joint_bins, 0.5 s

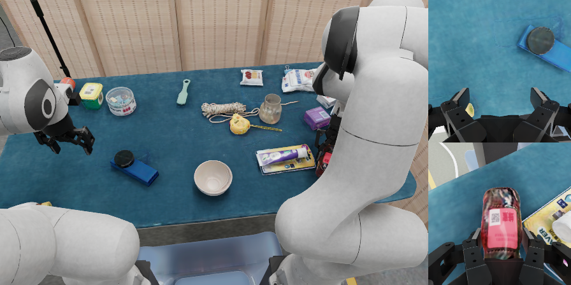R joints -9 28 -15 -124 10 117 131, 370 -410 31, -50 26 -83, 46 89 0, 52. L joints -10 -26 36 -161 21 137 -34, 330 380 172, -1 -1 -100, -9 -100 1, 85. Camera -200 0 871, 62 -3 -79, -4 -100 0

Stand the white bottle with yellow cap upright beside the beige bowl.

128 112 126 127 124 115 131 37 140 115 152 128 150 119 202 255
